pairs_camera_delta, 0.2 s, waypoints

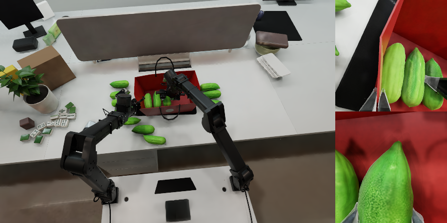R -5 -78 1063, -30 29 91, 95 4 31, 49. L -168 -45 967, 18 -32 93, 79 -51 -33, 3. Camera 918, -2 -50 -86

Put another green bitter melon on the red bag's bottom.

R: position x=+0 y=-1 z=+2 rotation rx=+0.6 ry=+0.6 rz=+0.1 grip=-43 | L: rotation rx=+0.0 ry=+0.0 rz=+0.1 grip=-3
